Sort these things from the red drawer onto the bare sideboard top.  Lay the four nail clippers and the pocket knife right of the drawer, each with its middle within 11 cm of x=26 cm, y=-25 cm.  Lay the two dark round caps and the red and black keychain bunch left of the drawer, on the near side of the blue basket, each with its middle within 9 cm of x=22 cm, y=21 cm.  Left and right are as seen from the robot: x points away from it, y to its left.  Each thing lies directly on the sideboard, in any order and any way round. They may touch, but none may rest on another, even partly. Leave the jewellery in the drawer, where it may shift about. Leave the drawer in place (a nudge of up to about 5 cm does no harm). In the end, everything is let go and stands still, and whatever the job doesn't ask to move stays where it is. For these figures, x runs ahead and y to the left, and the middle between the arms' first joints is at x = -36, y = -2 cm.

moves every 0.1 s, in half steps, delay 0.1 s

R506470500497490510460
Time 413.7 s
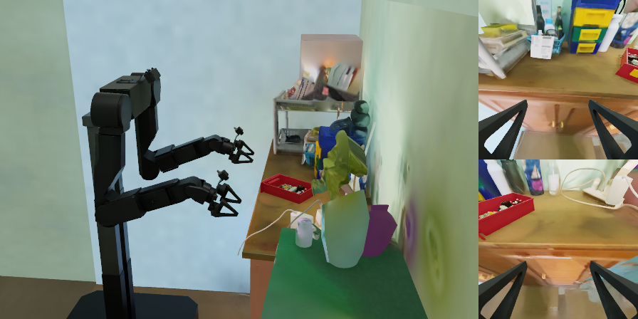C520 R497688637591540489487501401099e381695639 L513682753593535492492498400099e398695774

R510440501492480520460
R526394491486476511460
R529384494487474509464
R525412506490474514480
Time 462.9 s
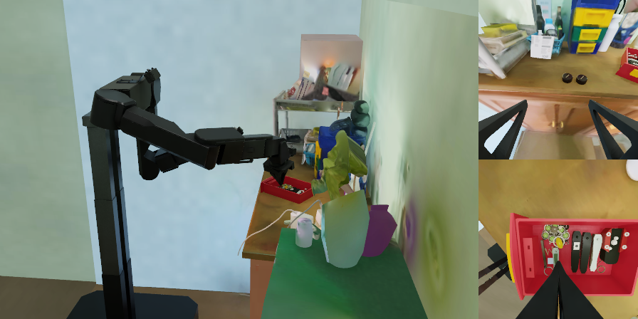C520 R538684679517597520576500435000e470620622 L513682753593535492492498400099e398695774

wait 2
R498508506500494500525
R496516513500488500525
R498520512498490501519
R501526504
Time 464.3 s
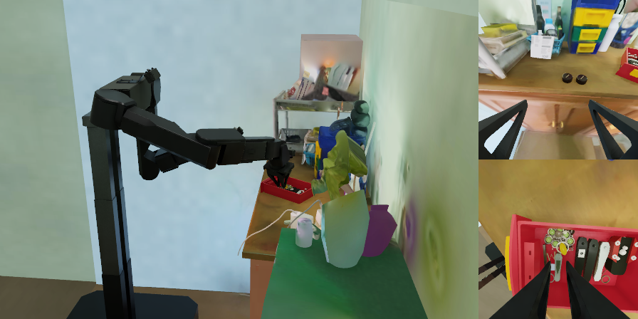C520 R538687681516596522580500439024e471621624 L513682753593535492492498400099e398695774

R494524500
R494520500
R498508499
hold
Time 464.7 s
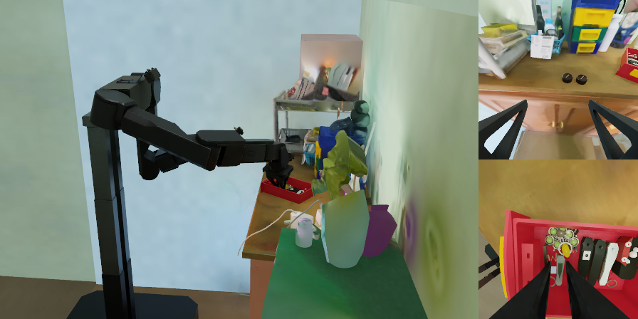C520 R537689681515597521580501439024e471622625 L513682753593535492492498400099e398695774

hold
hold
R500502500500500500482
R502502499500500500482
R502502499500500500492
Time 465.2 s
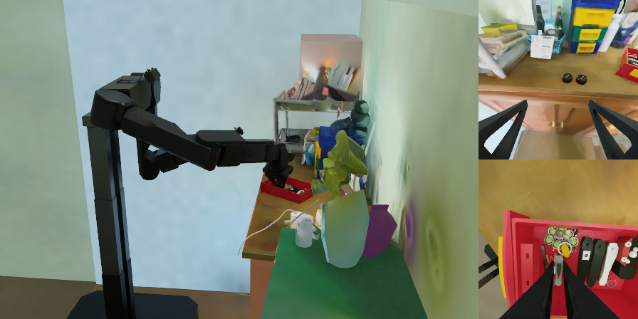C520 R537690681515597521580500440012e471622625 L513682753593535492492498400099e398695774

hold
R501498498
R501494498
R500466500
R502440501
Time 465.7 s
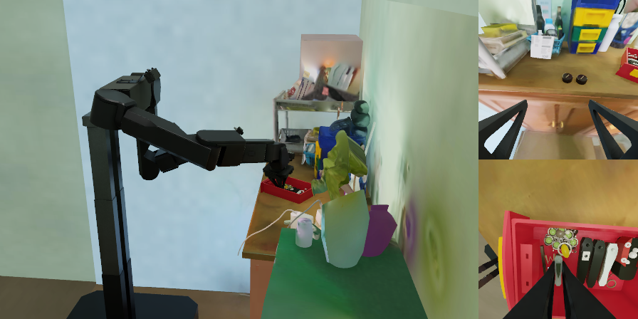C520 R537689681515597520579500439010e471621625 L513682753593535492492498400099e398695774

R502416507
R508394507504498495490
R510420503504498493490
R506458502504498495490
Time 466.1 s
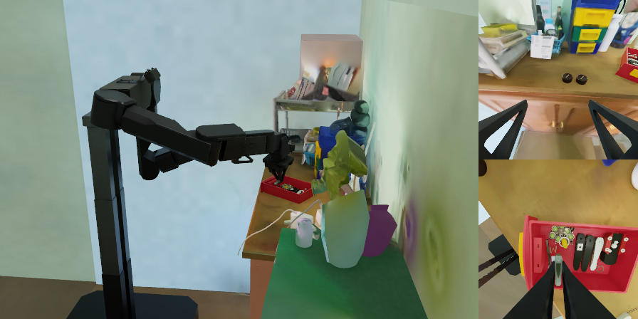C520 R537679681514597519579500439010e471617624 L513682753593535492492498400099e398695774

R499484502
R499484502
R498486501
R498486501
R498488499
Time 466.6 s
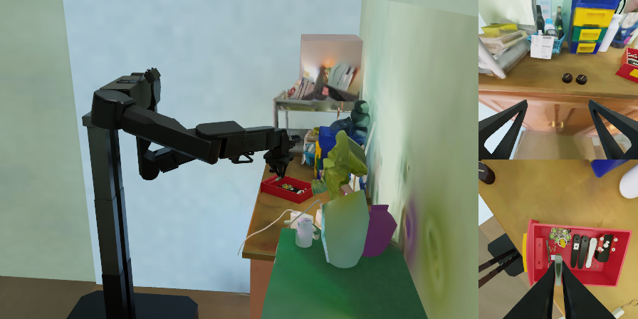C520 R538677682515597520580500440010e471616623 L513682753593535492492498400099e398695774

R502490499
R502490501
R502490501
R502494501
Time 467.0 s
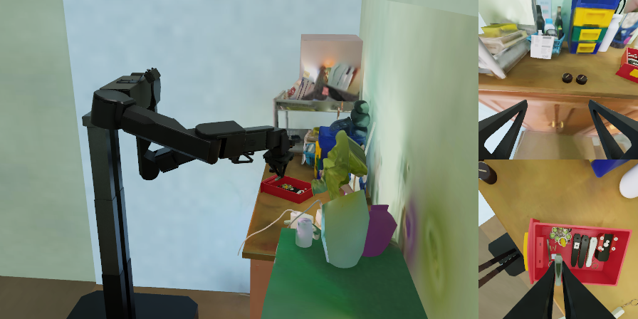C520 R537676682515597520580500440010e471616623 L513682753593535492492498400099e398695774

hold
hold
hold
R503500470500510500491
R506500439500518500491
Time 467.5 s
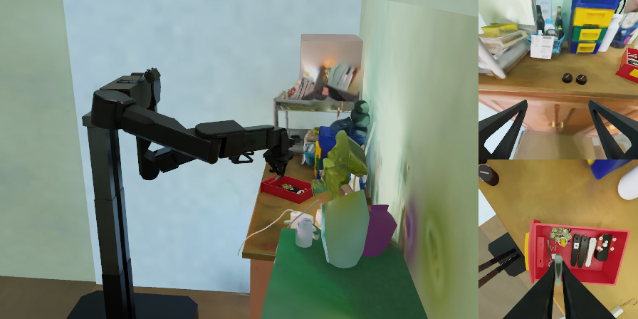C520 R537675682515597520580500440010e471615623 L513682753593535492492498400099e398695774

R504502424500520500491
R502506425500520500491
R496508436502516501491
R496508443501516502491
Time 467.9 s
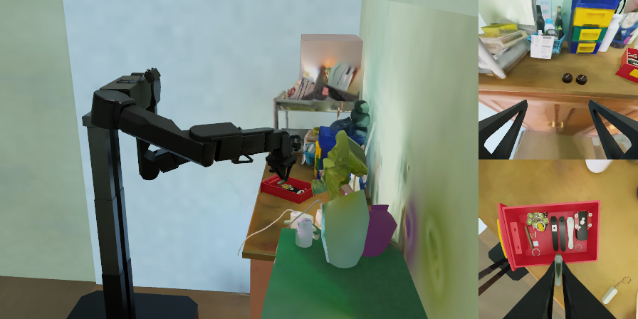C520 R540674666519597517569499428010e467615614 L513682753593535492492498400099e398695774

R498510437501518502491
R499512435501518502491
R497514434499520502491
R497518432499520502491
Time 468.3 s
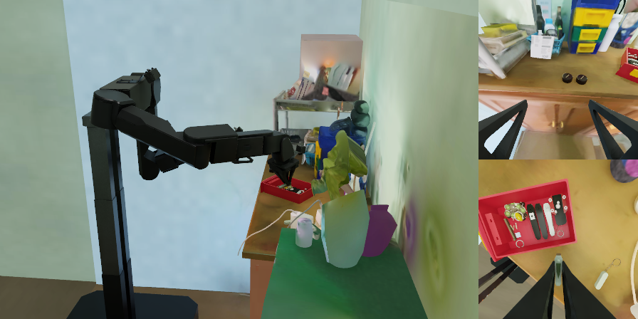C520 R541673653522596515559499419010e463614607 L513682753593535492492498400099e398695774

R495520434501518502491
R497520434501520502491
R497524428501522504491
R500528425501524504491
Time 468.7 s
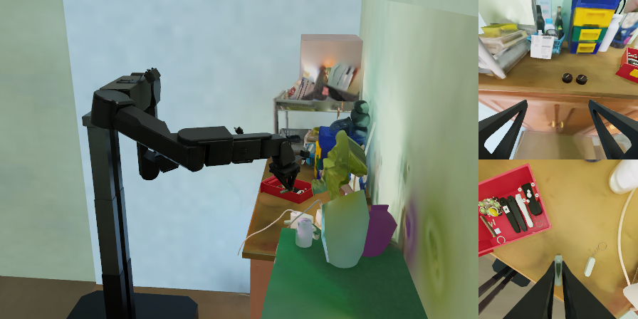C520 R541672640524596512548499412010e459614602 L513682753593535492492498400099e398695774

R500528431501522504491
R496546443501520504491
R496560457499518504491
R493562469498514506491
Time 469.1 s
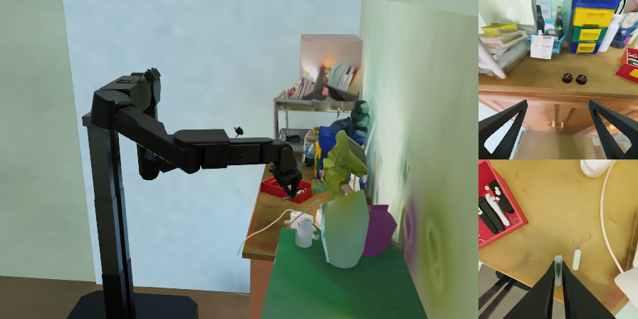C520 R543675629526596510536500407010e457614599 L513682753593535492492498400099e398695774

R491558481499510504491
R495552490499506504491
R491552495498504506491
R493548494497506503491
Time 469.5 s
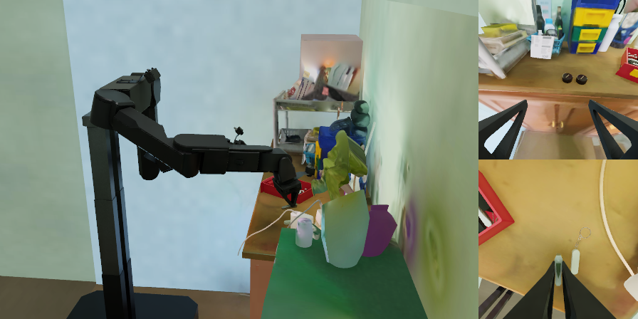C520 R542681625526596509530501405010e456617599 L513682753593535492492498400099e398695774

R495542503
R494540505
R493540502498502506491
R492542500496504505491
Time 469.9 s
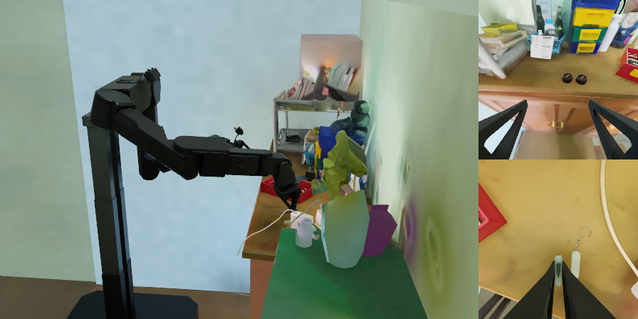C520 R543684625527596509528501404010e456619599 L513682753593535492492498400099e398695774

R492542500
R493536504
R493530502
R493526502
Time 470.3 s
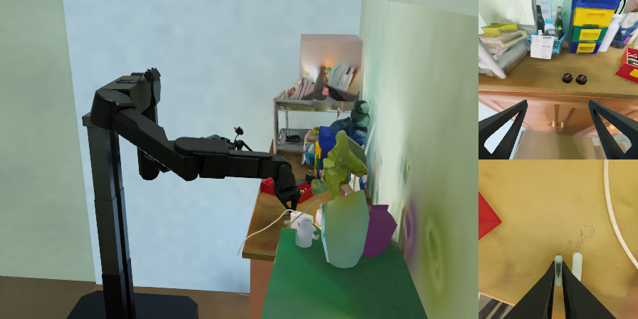C520 R542687625527596509527501404010e457620600 L513682753593535492492498400099e398695774

R494526500
R494526500
R494526500
R493520502
R498510501
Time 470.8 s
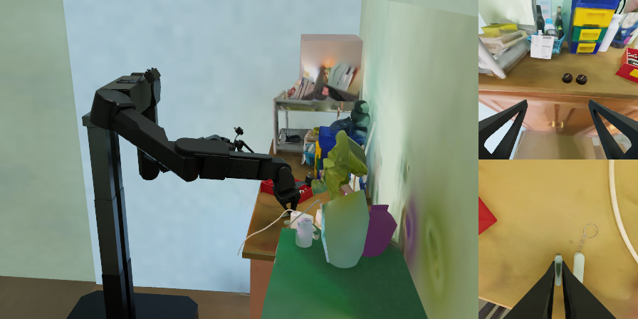C520 R542689625525596508527501404010e457621601 L513682753593535492492498400099e398695774

hold
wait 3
R500500500500500500514
R500500500500500500512
R500502500500500500510
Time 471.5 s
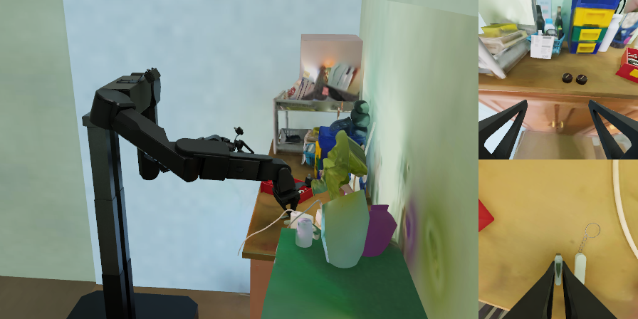C520 R542690625525597507527500404016e457621601 L513682753593535492492498400099e398695774

hold
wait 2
R498458499500496500500
R499416502500492500500
R508402528503484497500
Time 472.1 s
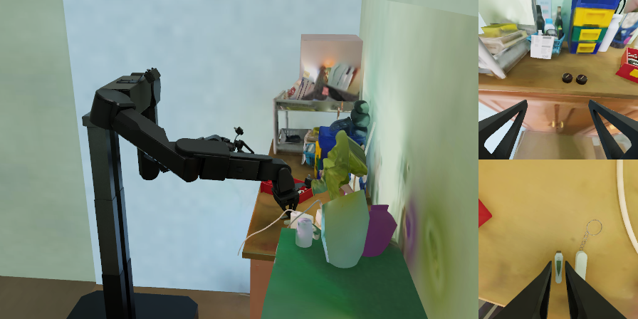C520 R540689625522597506528500404020e457621601 L513682753593535492492498400099e398695774

R517402547503480490500
R512442572504478495500
R507472588503476497500
R510478591503478497500
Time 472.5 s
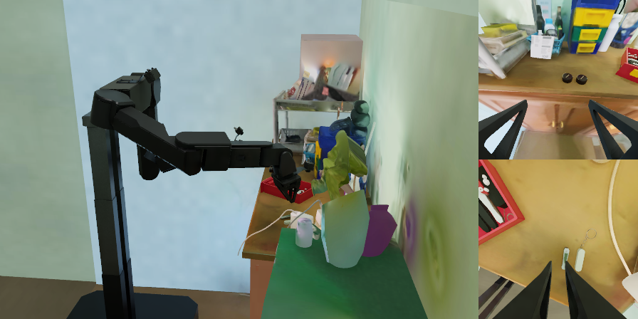C520 R542678632523597509538499408020e458616601 L513682753593535492492498400099e398695774

R509478588503476497500
R509476582503476497500
R511476576501480496500
R512476577501480496500
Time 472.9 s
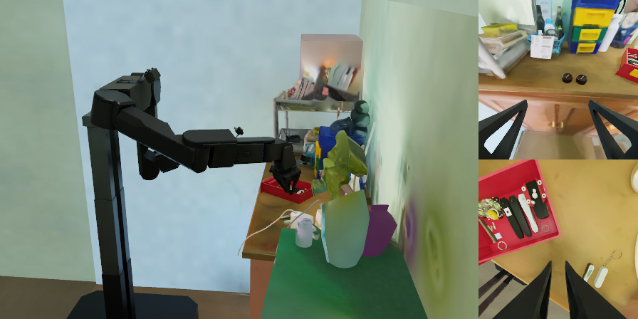C520 R542678649521597514552501415020e463617608 L513682753593535492492498400099e398695774

R511478574501478498500
R514478565499482498500
R515480561499484496500
R515482555499484496500
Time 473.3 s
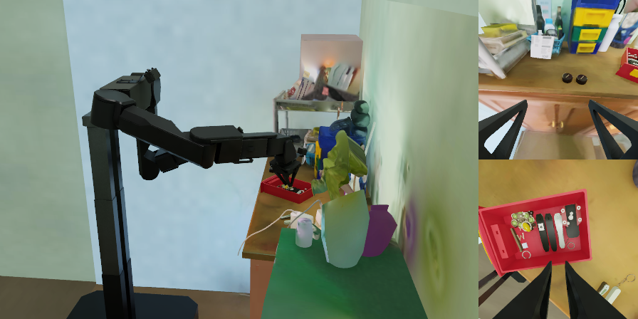C520 R543677664518597517564502424020e468616616 L513682753593535492492498400099e398695774

R513484546499486498500
R514482536499490498500
R514492517499494496500
R513500504499496496500
